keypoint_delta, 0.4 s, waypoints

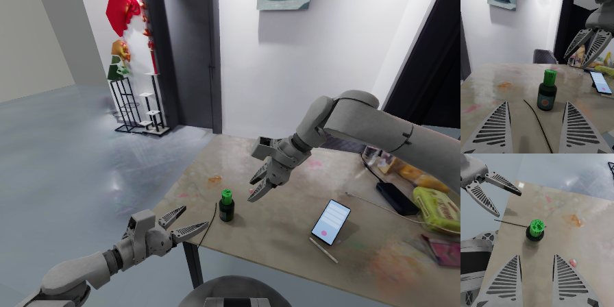R 79 457 460, -42 88 20, 17 -14 98, 65. L -122 533 409, 64 27 72, 76 -11 -64, 106. Base. Camera 629, 0 56 83, 100 0 0

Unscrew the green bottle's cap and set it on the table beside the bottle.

R384475545606518465555534458 L522528552508510442563487476
